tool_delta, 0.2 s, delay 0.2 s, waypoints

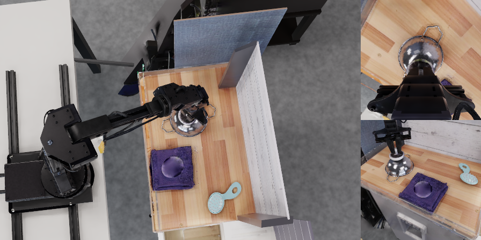R 24 976 215, -1 100 0, 71 1 -70, 12. Camera 1049, 0 98 20, 100 0 0

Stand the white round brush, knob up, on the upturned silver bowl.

R503498508499502500488
